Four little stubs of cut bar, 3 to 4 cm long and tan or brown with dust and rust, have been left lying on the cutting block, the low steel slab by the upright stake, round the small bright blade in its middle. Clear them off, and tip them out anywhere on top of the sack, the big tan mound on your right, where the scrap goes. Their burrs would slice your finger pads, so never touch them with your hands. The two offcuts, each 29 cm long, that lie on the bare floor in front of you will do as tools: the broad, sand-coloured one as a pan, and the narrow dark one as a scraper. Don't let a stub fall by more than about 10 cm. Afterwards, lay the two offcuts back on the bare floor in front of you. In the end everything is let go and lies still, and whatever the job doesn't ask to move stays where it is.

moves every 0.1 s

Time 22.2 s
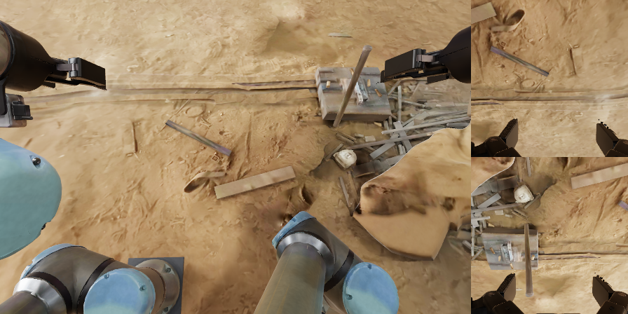C566 R579584331495588547400497496087 L427585327500588547400499501087

R497506499498502501500 L501506502498499499500
R494512498497504502500 L502512505496497497500
R487527497493509505500 L504527511490493494493
R482538495491512507500 L505537516486490492493
R474555493486518510495 L508554522479486488490
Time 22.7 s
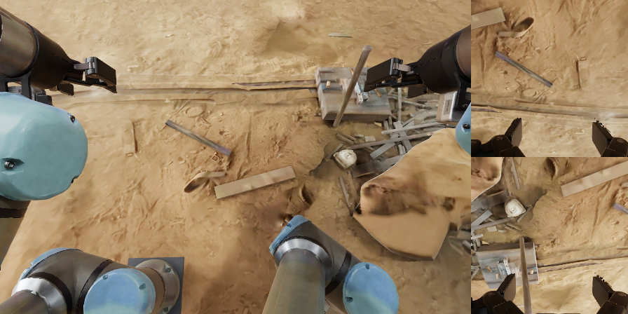C566 R574595329494592540401490509087 L429596331503594535401507492080

R469565491483521511495 L510562526476484486500
R465573491481524512494 L511571530473482484493
R464573490481524512500 L511572531473482484500
R464574490481524513500 L511573531473481483493
R464573490481524513500 L512572530473481483500
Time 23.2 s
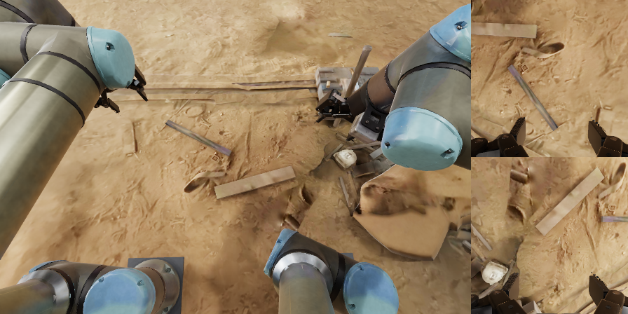C566 R558627325486598515415480548081 L434627344523597498411520459071

R464574490481524513500 L512572531472481483494
R463573490481524513500 L512572531472482483500
R463574490481524513494 L511572531472481484494
R463573490481524513494 L511571531473481484500
R464572490481524513493 L511570531473482484493
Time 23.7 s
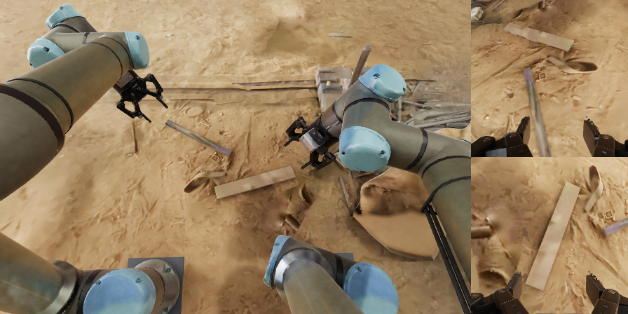C566 R542660320468594494444485581075 L439659358552580470434516427063

R464570490481524513500 L511569531473482484500
R469561492484520511500 L510559526477485486493
R473552493486517509500 L508551523480487489500
R482534495491511506500 L505533515488491492493
R487524496493508504500 L503524511491494495500
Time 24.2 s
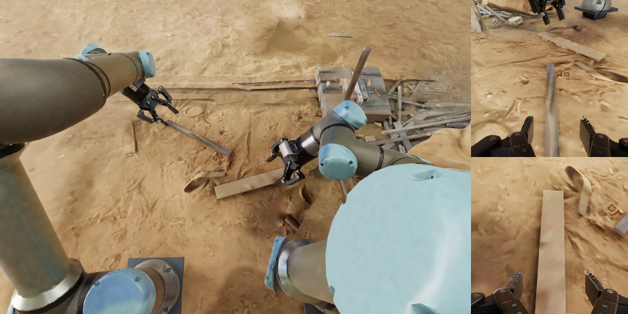C566 R530684317451586486470499595074 L443682368572557461452501412054

R494510498497503502500 L501510504496497498500
R497505499 L501505502
hold
hold
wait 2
R500505500500500500494 L500505500
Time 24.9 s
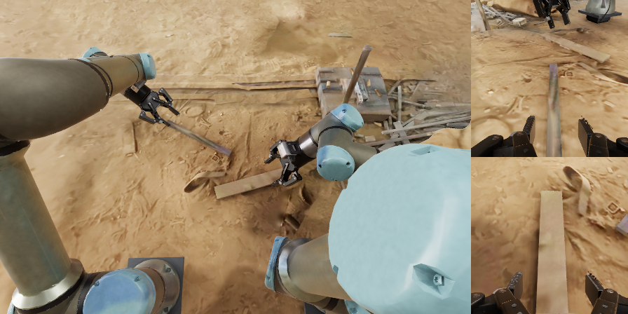C566 R529686317450585485471500596074 L443684369574555461454500411052

R500510499501500499494 L500510500
R500521499501501499493 L500522500500500500493
R500528498500501498500 L501530500500500500493
R500528498 L501530500500500500490
R501523498 L501525500
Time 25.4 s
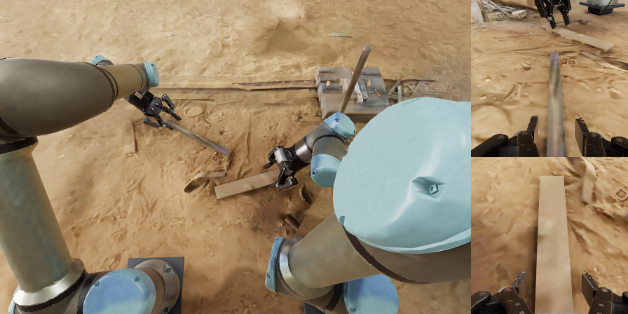C566 R529695316451586486472500596067 L443694369574556462454500411043

R501514499 L501516499500500500494
R501509499 L500511499
R501503500501500499460 L500504499500500500460
R500502500501500499460 L500503500499500500461
R500501500500500500460 L500501500500500500463
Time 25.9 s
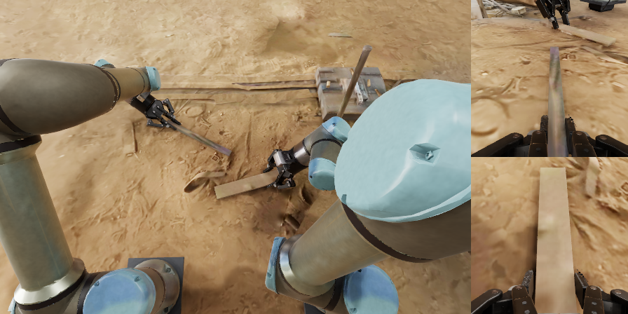C566 R529698316452587486472500596048 L443697369574556462454500411021

R500500500500500500460 L500501500500500500478
R501498499500500500460 L500501500500500500478
R501499501500500500460 L500501499500500500478
R501498500500500500460
hold
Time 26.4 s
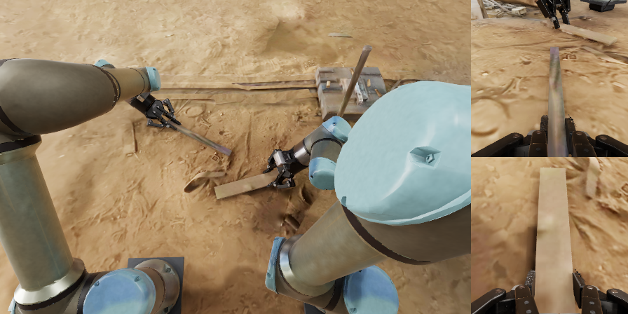C566 R529698316452586486472500596045 L444697369574556462454500411021

hold
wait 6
R501496500 L500497500
R502491500 L500492500
R506483503500503500490 L500477502
R509478507500506500490 L501463504501498501490
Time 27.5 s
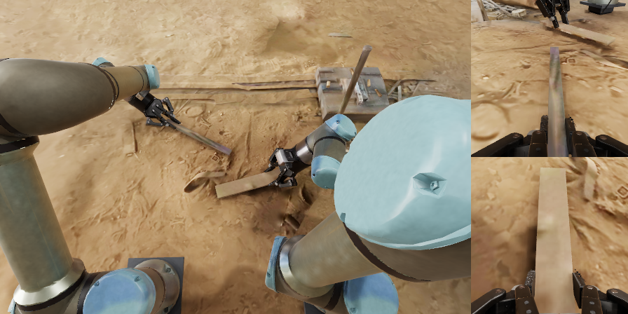C566 R530694316452587487474500596045 L444692369574556462454500411021

R514476515500514500490 L505446510504498502490
R516477521500520500490 L509437512506498503490
R519483530500528500490 L520433518512504501490
R520489534500533500490 L528435522517509500490
R521494538500536501490 L541441527526517498490
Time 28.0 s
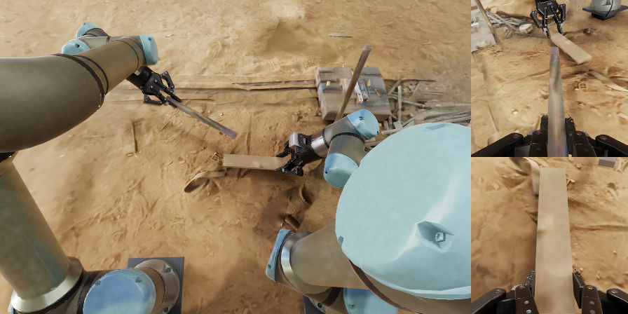C566 R538686328451587506512499599045 L451665376571563468450514415021

R522494538500537501490 L548445529531522497490
R522494538500536501490 L554448531534526496490
R521494537499536500490 L555448532534527496490
R521495537499536500490 L558450532535527496490
R522495537499537500490 L560452531536527496490
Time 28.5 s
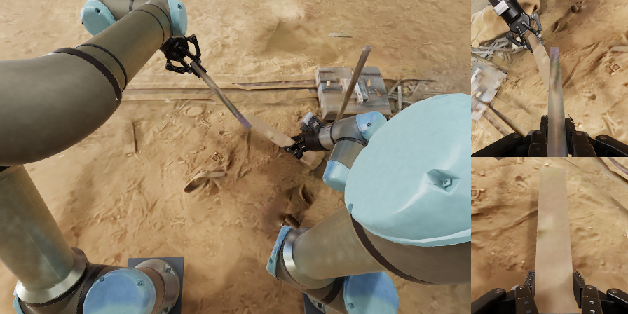C566 R547683344460587530560500580045 L473645389565572476427549453021

R522495537500536500490 L563456530536527496490
R522494538500536500490 L564458530536528496490
R522495538500536500490 L567461529536529495490
R522494538500537500490 L568462529536529495490
R524497535500533500490 L569465528536528496490
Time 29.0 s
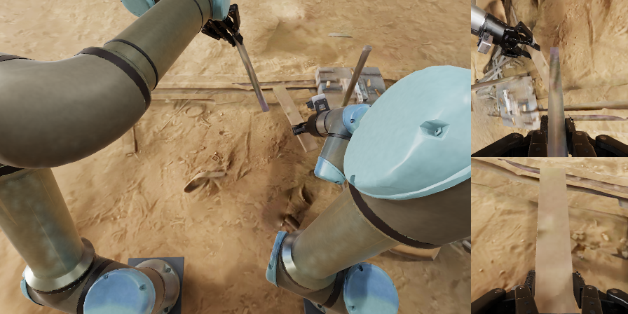C566 R559680362486587548596500529045 L505625403563577493427562527021

R526499534500530500490 L569467528536528496490
R531505529500522501490 L571473523535527496490
R534508526500517501490 L574478519535527496490
R535512518500508500490 L576487511534526496490
R533512515500504500490 L577492506533525496490
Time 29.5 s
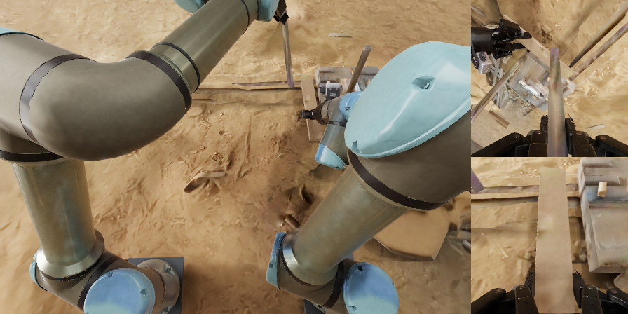C566 R573683374500587550600500501045 L538614412568573508454534582021

R524510509 L574501500528523497490
R516507507 L570505498525520497490
R506504503 L560511496519515498490
R503502502 L554514495515511498490
L543516495510507499490
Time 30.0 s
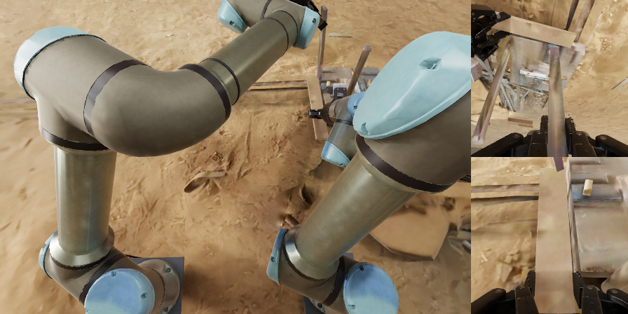C566 R579686376500587550600500500045 L564617411573567512477507597021

L536514495507506499490
L523511497504504499490
L517507498503503500490
L508503499
L505501500
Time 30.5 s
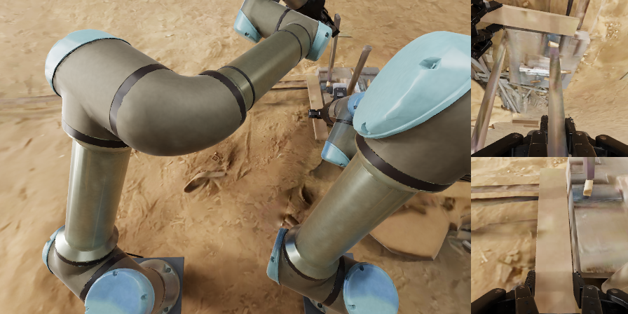C566 R579686376500587550600500500045 L575621409574566513483500599021

hold
hold
L507502502
R501501500 L513503503500501499490
R503503500 L523508504500502499490
R505504500 L528511505500503499490
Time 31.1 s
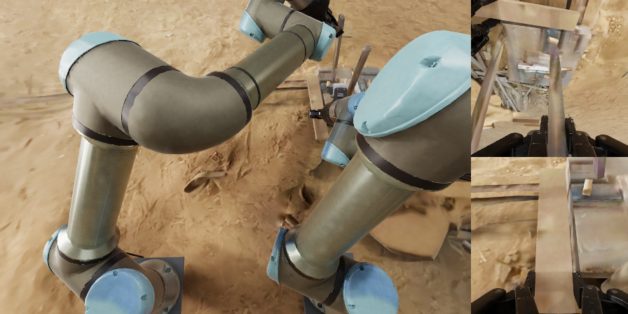C566 R579686376500587550600500500045 L578622410575565512484500599021

R506504499500499499490 L521514504
R506504499 L510513502
R505504499 L497510499
R503504499 L492509498500500501490
L488505494499496502490
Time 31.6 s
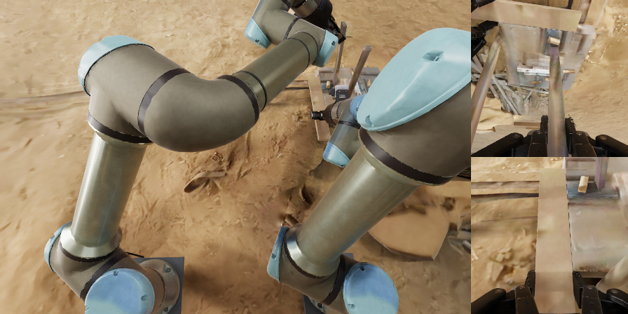C566 R582688376500587550600499501045 L582628411575566511485500599021

L487498493500490502490
L488496489499484503490
L490497487500482502490
L489496489500489502490
L488497493500496502490
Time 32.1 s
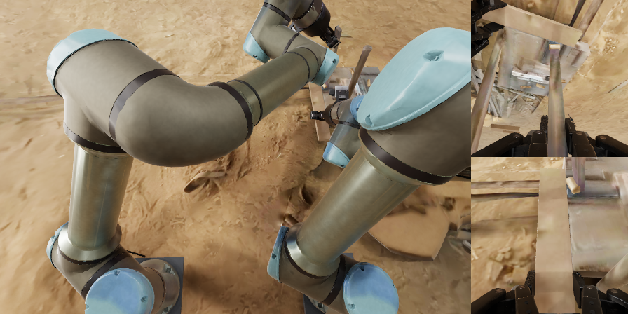C566 R582688376500587550600499501045 L577628406568569524466500594022

L487497498499506502490
L486499500499509502490
L490498502500510501490
L494501502500507501490
L499494501500501500490
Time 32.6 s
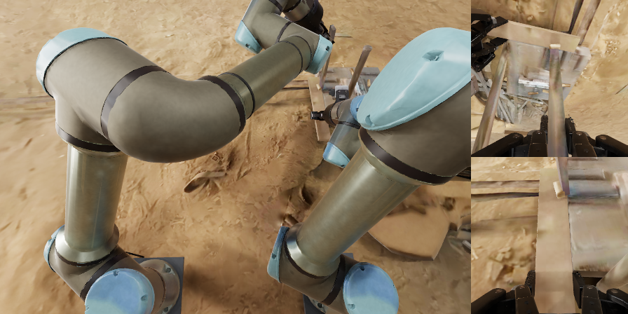C566 R582688376500587550600499501045 L572628406569570516477500597022

L502487500500497500490
L504482499500494499490
L505480498501495499490
L503486499501496499490
L502493499
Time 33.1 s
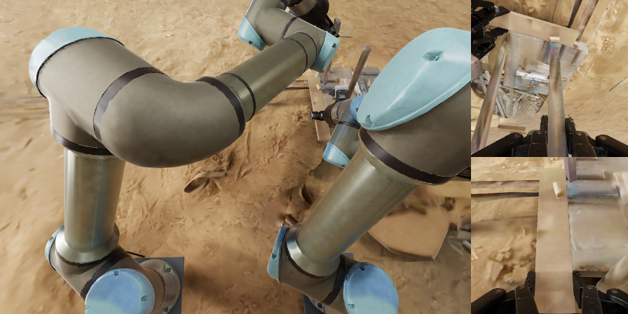C566 R582688376500587550600499501045 L574622406568570521470500596022

L500497500
L500497499
L500497499
L500497499
L500498500
L500498500
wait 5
L506499503500501500490
L512500506500502499490
L527503515500503497490
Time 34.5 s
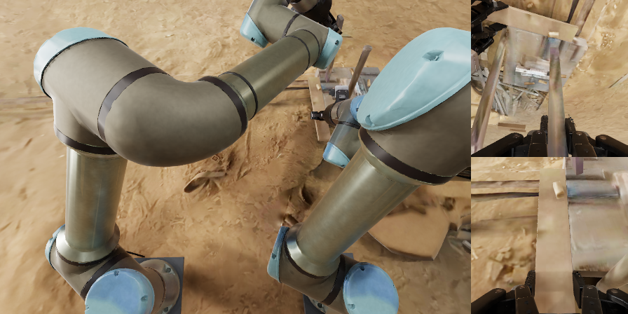C566 R582688376500587550600499501045 L576620407569569521471500596022

L536508520500504496490
L544507525501504496490
L545508524501505496490
L546508525501505496490
L546509525501505495490
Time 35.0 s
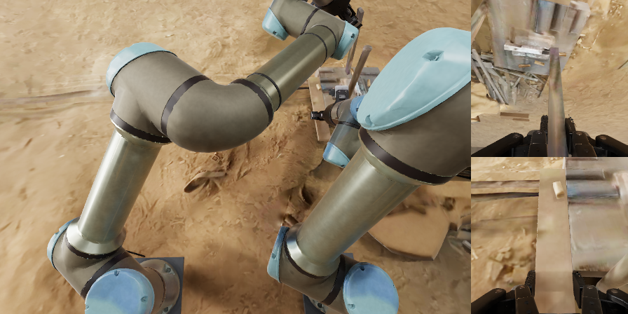C566 R582688376500587550600499501045 L595622418575564517478500598022

L543510524501504496490
L541511523500504496490
L530515516500503497490
L520517509
L503518502
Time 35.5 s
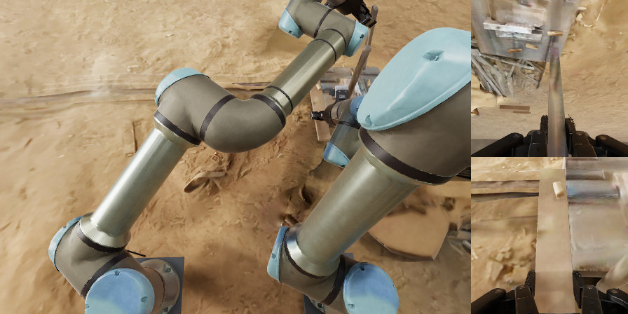C566 R582688376500587550600499501045 L609626426579559514482500598022

L495513500
L487511499499500502490
L485503499
L484500498500500502490
L483501498500499502490
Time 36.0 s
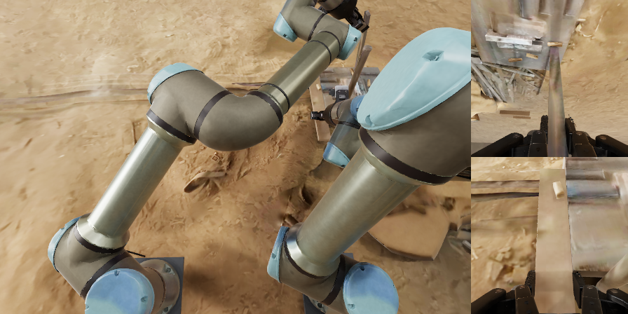C566 R582688376500587550600499501045 L604630425578561514482500598022

L483499498500498502490
L483499498499497502490
L484499498
L484499498499498502490
L484500497500497502490
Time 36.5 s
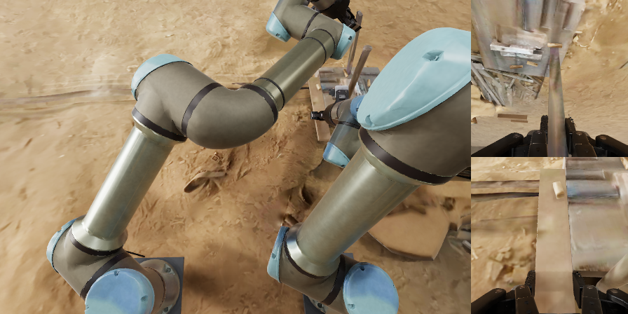C566 R582688376500587550600499501045 L597629424576563516479500598022

L484499496500496502490
L484500494500492501490
L485499492499489501490
L486500490499487502490
L488499489499488502490
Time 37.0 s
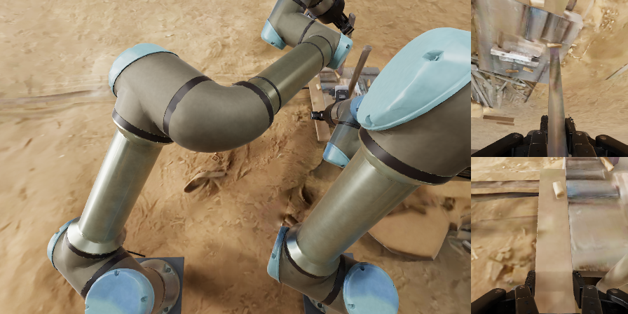C566 R582688376500587550600499501045 L591629421571565526465500594021

L487500490499492502490
L486499492499495501490
L486499493
L485500495500499502490
L484500495
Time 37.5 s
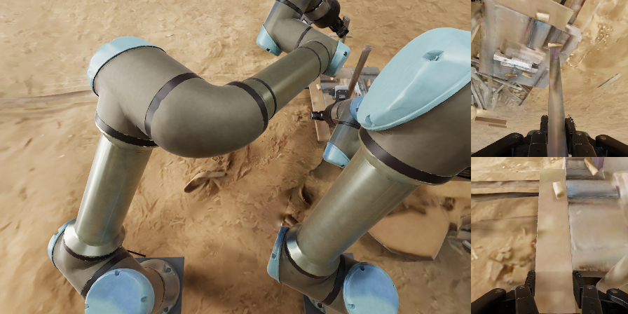C566 R582688376500587550600499501045 L585628417568567530460500592021

L484500495499500502490
L483500495
L484500495499500502490
L483501497499503502490
L483500498499507502490
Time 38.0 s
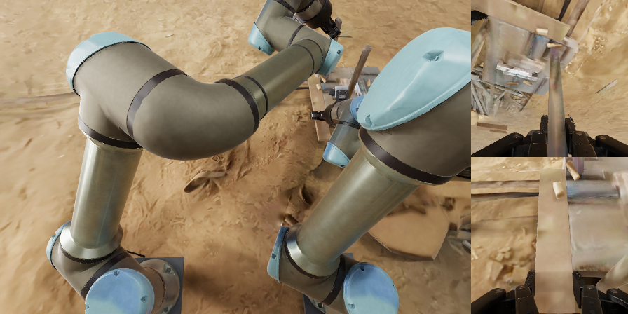C566 R582688376500587550600499501045 L578628415567569528462500592021

L483500501499510501490
L485499501500511501490
L489500502500508501490
L492504501500506501490
L498498501499501501490
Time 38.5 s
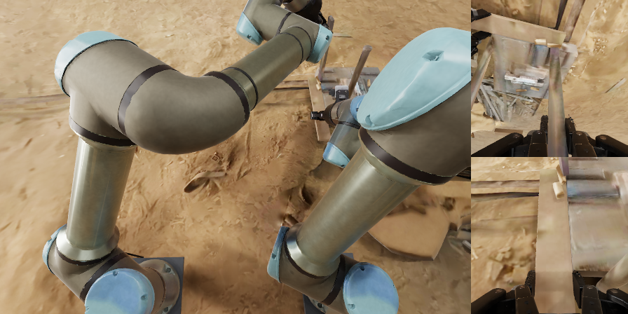C566 R582688376500587550600499501045 L572627415569570519474500596021

L502491501500498500490
L505485501499496500490
L506481500500496499490
L503488500
L502494499
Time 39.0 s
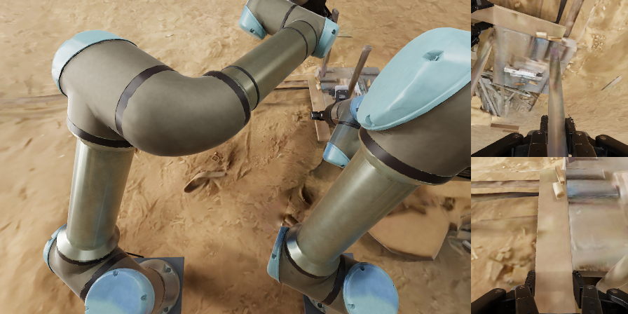C566 R582688376500587550600499501045 L574622415568570522469501595021

hold
hold
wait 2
R498498499 L500500500502502501490
R496497498501499500490 L499500500503503501490
R493494493501498500490 L499499500506508501490
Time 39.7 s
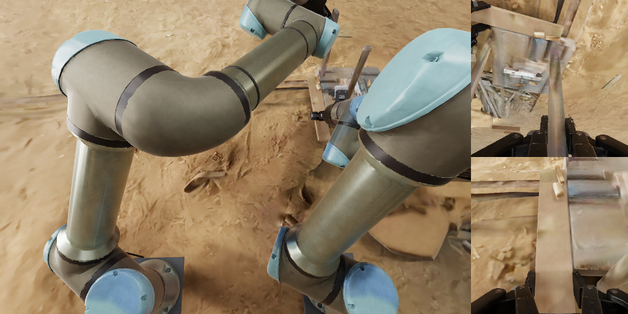C566 R581687375500587550600499502045 L574621415568570522472498596021

R490492489501497500490 L498498501508511501490
R490487480501495500490 L497498502512516502490
R491485473501493501490 L497501502514519502490
R493480462501490501490 L497502502516522502490
R494478456501489500490 L496502502517524503490
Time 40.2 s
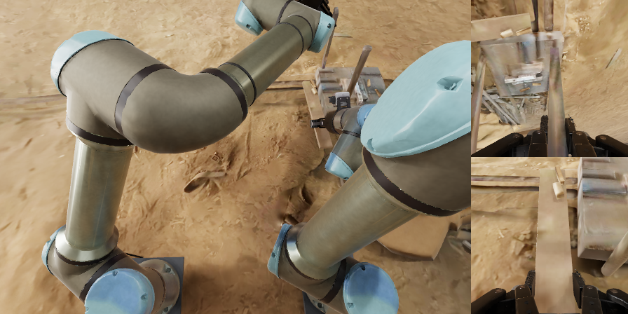C566 R577681364494586551599500512045 L573619415572568516499477597021

R499476449501487500490 L496503502518525503490
R504476447501486500490 L496503501519526503490
R514476448500485500490 L496505501519525503490
R519477451500484500490 L496506501519525503490
R529479456500483500490 L496508500518525503490
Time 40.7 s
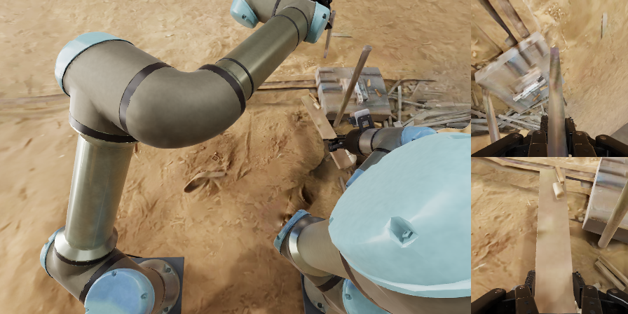C566 R582671340482586548594500535045 L572620415573568508537451579021

R535480459501482500490 L496509500518525503490
R545483468501483500490 L496510499518525503490
R551484474501485500490 L496510500519525503490
R557488482500488500490 L496510499518525502490
R560490485500490500490 L496510500518525502490
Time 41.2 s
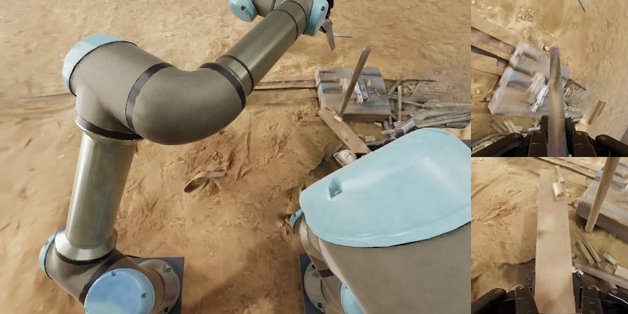C566 R603664327471585543583500556045 L570623415572570499564435541021

R562494493500495500490 L497510499518525503490
R561495499 L497511499519525503490
R558498510500505500490 L498511498519525503490
R557499517500509500490 L500512497518525503490
R554502527500514500490 L501512496518525503490
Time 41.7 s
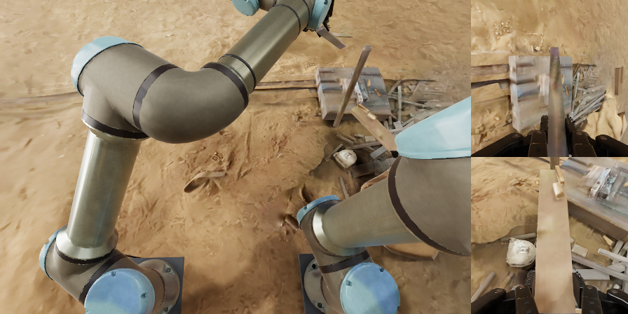C566 R630663330473586544585499553045 L569626414567574493574433493021

R552502533500516500490 L501513496519525503490
R545506541500518501490 L501513495519526503490
R540508546500520501490 L502513496519526503490
R533512551500520500490 L502513496518525503490
R529513553500520500490 L502513496518525503490
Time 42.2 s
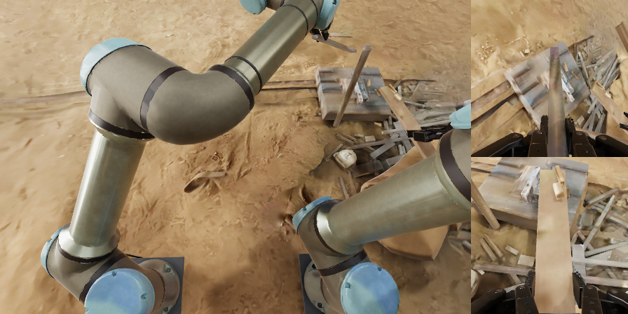C566 R650666350487586550597500526045 L570630412560580491564445446021

R523518551500517500490 L503513495518525503490
R519520548500516500490 L504514494518525503490
R513525541500513500490 L507517494519525503490
R510526537500512500490 L508517493519525503490
R506527527499509500490 L511515492519526502490
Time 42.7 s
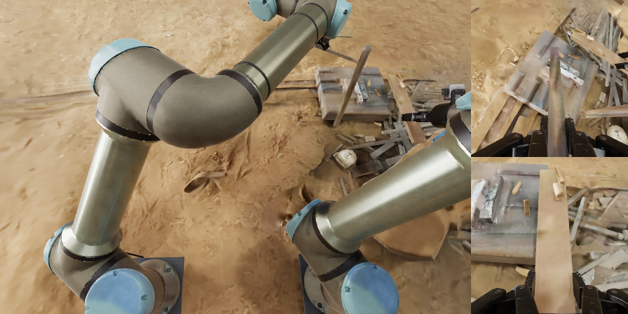C566 R657676369499586552600499503045 L572636409553585493537469412021

R504525522499507500490 L511516491518526503490
R501521512499504500490 L512517491517524503490
R500519508 L511516492517522503490
R500513503 L510513494514518502490
R500509502500501500490 L508511495511515501490
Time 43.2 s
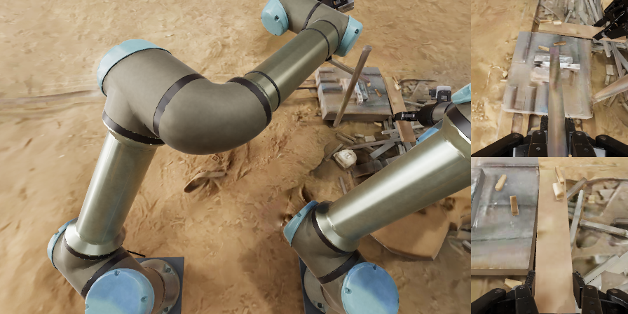C566 R658685374502586551600499498045 L577643405547588498505495400021

R500503501 L505507496507510501490
L503506497505507501490
L501502499502503500490
hold
hold
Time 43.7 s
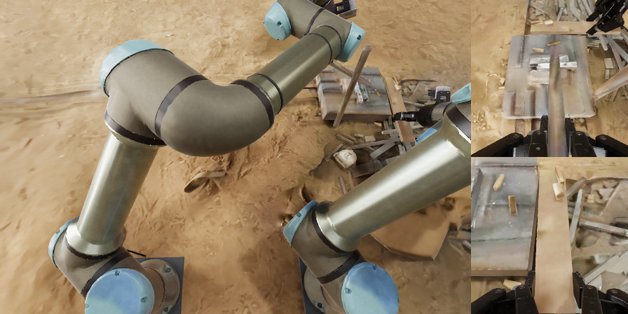C566 R658685374502586551600499497045 L579645404547588499497500400021

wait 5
R499501500 L503504499
L506506499
R498502499500501500490 L513512498500501501490
R497503499500502500490 L518518497
R496504499500503500490 L520519497
